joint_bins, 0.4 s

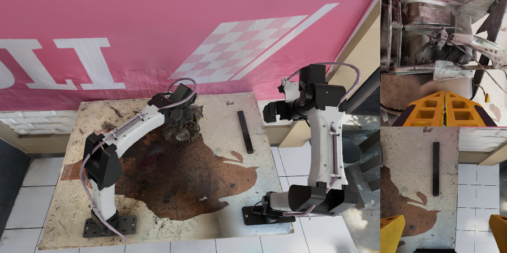R joints -12 76 97 -84 -5 -12, 270 -351 320, 46 -1 -89, 2 -100 1, 94. L joints -43 112 103 -52 -13 -48, 381 4 196, 51 -16 -84, 8 -97 23, 0. Camera -162 -6 917, 56 -2 -83, -7 -100 -2

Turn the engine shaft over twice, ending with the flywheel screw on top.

128 128 128 128 128 128 255 128 137 143 131 136 125 0
